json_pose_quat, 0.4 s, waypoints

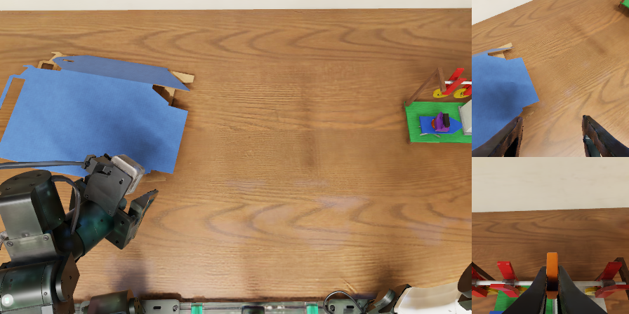R 427 -488 242, 88 1 -48, -1 -100 -4, 8. L 210 191 270, 64 -45 -62, -57 -82 1, 50. Camera 53 36 883, 32 0 -95, 0 -100 0
{"right": {"position": [0.427, -0.488, 0.242], "rotation": [0.016, -0.860, 0.013, -0.509], "gripper": 0.008}, "left": {"position": [0.210, 0.191, 0.270], "rotation": [0.131, 0.860, -0.266, 0.415], "gripper": 0.050}}

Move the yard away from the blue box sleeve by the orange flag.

{"right": {"position": [0.428, -0.486, 0.234], "rotation": [0.012, -0.851, 0.003, -0.525], "gripper": 0.000}, "left": {"position": [0.209, 0.191, 0.270], "rotation": [0.130, 0.861, -0.266, 0.414]}}
